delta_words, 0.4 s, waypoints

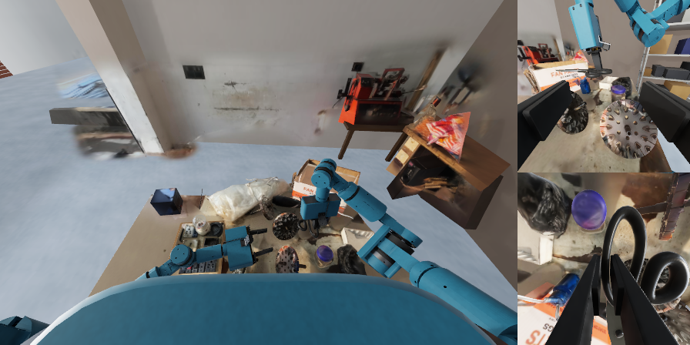R 246 674 363, 5 98 -19, -99 3 -11, 9. L 28 650 288, 97 3 24, 24 0 -97, 71. Base. Camera 861, 0 70 72, 100 0 0

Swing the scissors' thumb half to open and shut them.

R right 36 down 19 away 24 cw 5 close 9 L right 0 tipaway 0 open 1 B500500500
